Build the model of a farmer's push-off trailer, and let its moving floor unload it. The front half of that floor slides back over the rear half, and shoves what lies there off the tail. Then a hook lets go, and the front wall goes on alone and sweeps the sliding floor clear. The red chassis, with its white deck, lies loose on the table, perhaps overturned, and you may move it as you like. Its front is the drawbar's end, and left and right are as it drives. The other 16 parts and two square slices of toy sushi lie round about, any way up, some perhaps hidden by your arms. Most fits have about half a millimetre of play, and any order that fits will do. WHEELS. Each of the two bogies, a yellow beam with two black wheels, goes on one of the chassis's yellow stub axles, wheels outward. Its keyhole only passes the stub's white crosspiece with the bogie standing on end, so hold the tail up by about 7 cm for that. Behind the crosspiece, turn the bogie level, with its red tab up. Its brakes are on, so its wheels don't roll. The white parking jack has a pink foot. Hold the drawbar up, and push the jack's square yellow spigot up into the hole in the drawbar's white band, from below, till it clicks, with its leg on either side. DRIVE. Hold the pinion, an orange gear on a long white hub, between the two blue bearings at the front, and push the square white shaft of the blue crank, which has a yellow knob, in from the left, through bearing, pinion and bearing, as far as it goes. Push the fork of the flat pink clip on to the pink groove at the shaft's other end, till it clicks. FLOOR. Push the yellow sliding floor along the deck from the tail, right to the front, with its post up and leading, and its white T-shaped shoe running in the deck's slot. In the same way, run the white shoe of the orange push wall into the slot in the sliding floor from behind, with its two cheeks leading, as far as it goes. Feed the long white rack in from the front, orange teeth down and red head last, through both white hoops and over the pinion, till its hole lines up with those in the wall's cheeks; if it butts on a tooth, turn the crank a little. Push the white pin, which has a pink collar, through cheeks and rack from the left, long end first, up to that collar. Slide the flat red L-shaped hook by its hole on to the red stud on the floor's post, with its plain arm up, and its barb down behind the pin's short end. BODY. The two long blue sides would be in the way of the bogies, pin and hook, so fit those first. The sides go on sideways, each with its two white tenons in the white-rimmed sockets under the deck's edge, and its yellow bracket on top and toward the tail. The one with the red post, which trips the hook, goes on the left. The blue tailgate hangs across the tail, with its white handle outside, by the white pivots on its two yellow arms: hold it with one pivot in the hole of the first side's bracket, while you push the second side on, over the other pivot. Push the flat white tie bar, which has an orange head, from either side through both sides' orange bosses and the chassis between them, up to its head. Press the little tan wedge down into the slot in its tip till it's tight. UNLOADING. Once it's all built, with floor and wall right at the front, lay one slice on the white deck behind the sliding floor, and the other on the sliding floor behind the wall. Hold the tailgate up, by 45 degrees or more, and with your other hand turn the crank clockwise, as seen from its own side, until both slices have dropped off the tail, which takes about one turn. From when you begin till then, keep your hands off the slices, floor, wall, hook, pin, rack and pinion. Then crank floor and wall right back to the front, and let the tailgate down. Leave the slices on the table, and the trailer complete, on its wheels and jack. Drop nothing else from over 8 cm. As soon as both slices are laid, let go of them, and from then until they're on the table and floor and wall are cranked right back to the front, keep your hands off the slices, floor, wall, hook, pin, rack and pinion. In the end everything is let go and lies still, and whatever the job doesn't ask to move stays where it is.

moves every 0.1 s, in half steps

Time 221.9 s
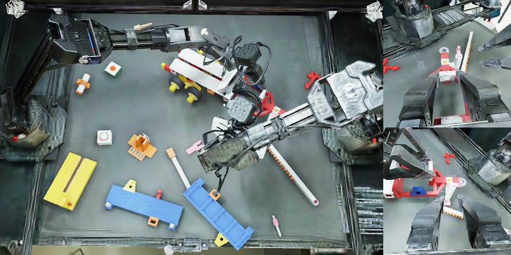C569 R546717338564547560576473441022 L549718357574544450446496416028

L504486523500488500490
L504488519501492502490
L505492513502494503490
L507494512503494505490
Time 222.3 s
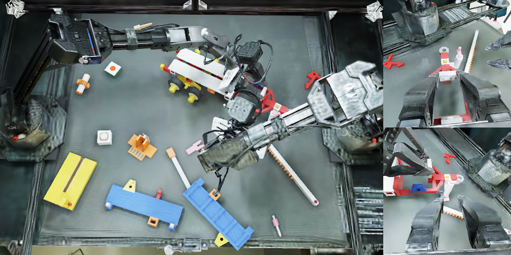C569 R546717338564547560576473441022 L550719359576546454450496414028

L508498509503496505490
L508504502503498505490
L506506499504498507490
L504504500
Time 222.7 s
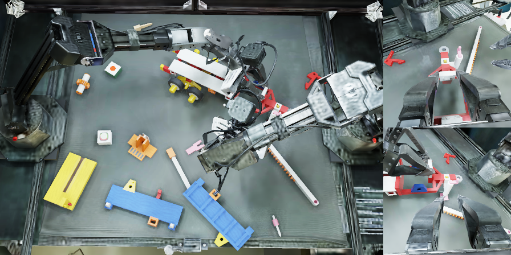C569 R546717338564547560576473441022 L551721359574550456451497413028

L504498500
L504492502
L503492501
L501492502
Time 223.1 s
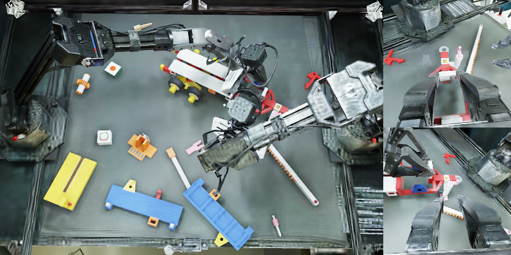C569 R546717338564547560576473441022 L551721359574551456451497413028

L502492503
L502494499
L502492499
L501492502
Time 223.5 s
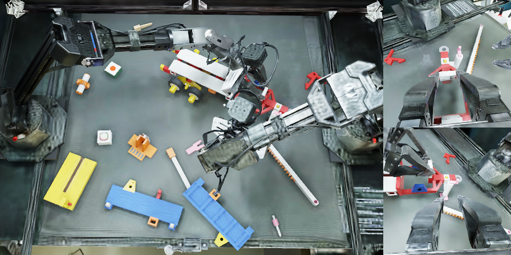C569 R546717338564547560576473441022 L551721359574551457451497413028

L502494499
hold
L499496498
L502494499
hold
L499496498
hold
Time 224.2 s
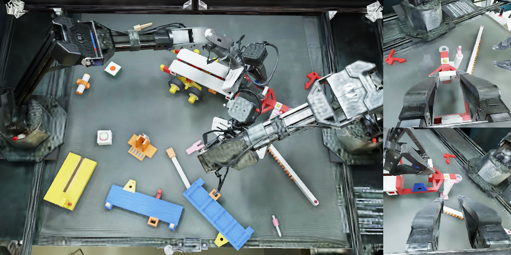C569 R546717338564547560576473441022 L551721360574551457452496413028

L501504497
L501508497501502502490
L502508496502502503490
L503514498503502505490
L502520496504500507490
L504522495504502507490
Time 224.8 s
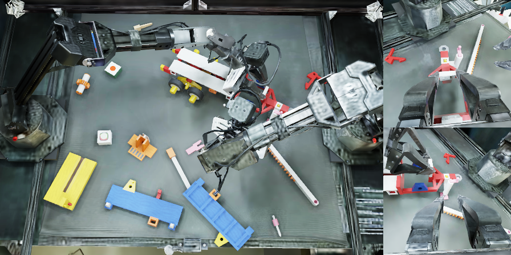C569 R546717338564547560576473441022 L551721360573553457452496412028

L505522492504502507490
L503522493504502507490
L503520493505502504490
L501516495
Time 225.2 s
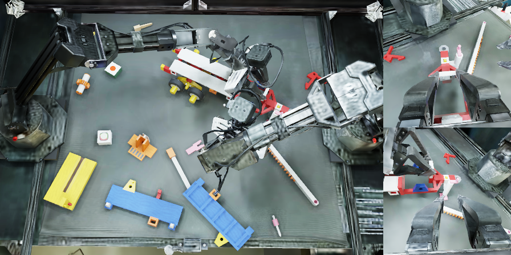C569 R546717338564547560576473441022 L552722360572555458452496412028

L500514493
L500512493
L500500500500500500490
L500500500
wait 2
L500500500500500500514
L500502500500500500510
L499500503500500500508
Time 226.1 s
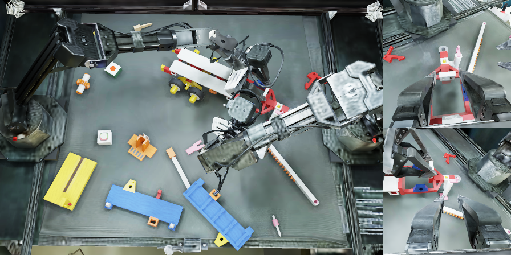C569 R546717338564547560576473441022 L552722360572555458452495412038

hold
L498504501
L498504501
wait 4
R502492503496484500500 L493496504
R506482506491468501500 L486492508
R508474505489458504500 L474482515
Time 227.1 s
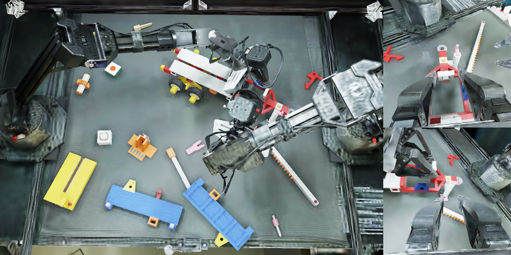C569 R546716339558549566582470451022 L551723359571556457451495413038

R508470505488456507500 L467470522
R509470507488456507500 L456458536499494503486
R509472507487456505500 L451454539500490507486
R509472507489454504500 L441452545499484514492
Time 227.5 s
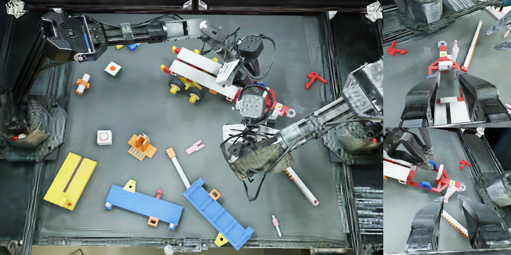C569 R547712340537556574592468477022 L545717364571558459454493411024

R508472505489454504500 L434456546498480520500
R505482504493470504500 L451466534498486513500
R505484504495474503500 L448472538499484514500
R505482504492470502500 L438474544498480520500
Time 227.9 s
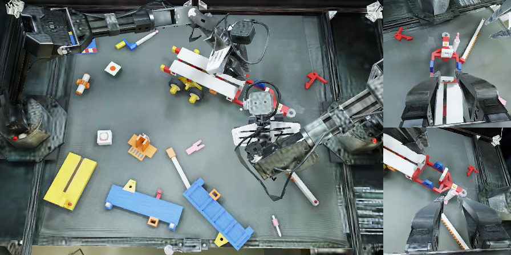C569 R548709340522560577595469498022 L536712369568564465464487407024

R502482503493470504500 L439474541500482519500
R504482502493470504500 L435476548500480519500
R505482504492468502500 L429482549497478523500
R504484502492470502500 L436482545499480522500
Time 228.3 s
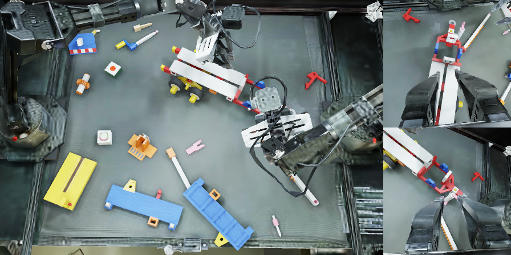C569 R549706341509564576594470515022 L527709375564571470476482405024

R504484502492470502500 L433486547499480522500
R504484502492466502500 L428492548498478524500
R504486502493470504500 L435490543498480520500
R504486502492470502500 L433496547499480522500
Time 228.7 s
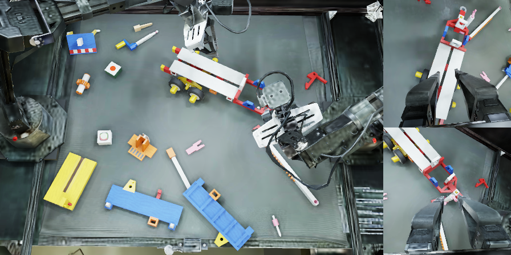C569 R550702341493569572589472536022 L516706383557579477492478403024

R504482502492466502500 L428502550498478524500
R503486501492470502500 L435502543497480523500
R502486499492470502500 L432506545497478523500
R503486501492466502500 L428510548498478524500
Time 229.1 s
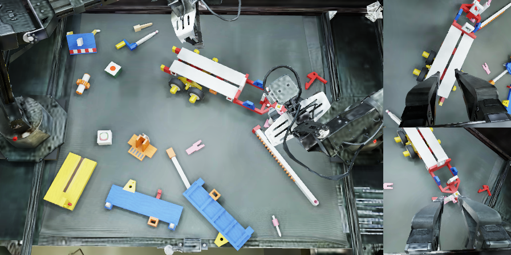C569 R551699342479573565581476553022 L505706390548586482507476403024

R500486500493470504500 L434510542497480523500
R502486499493470504500 L432516545497480523500
R502486499494468501500 L427518546497478523500
R500488500494470501500 L434518542498480520500
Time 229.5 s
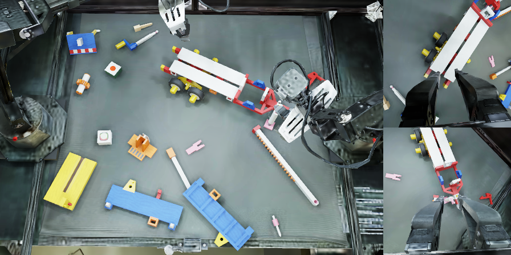C569 R552696342466575557570479569022 L495709397539591485521475405024

R502490499494470501500 L432522543497478523500
R503490501491470501500 L428526543495478524500
R502490503491472501500 L431528541497480523500
R500488504492474502500 L431534544497478523500
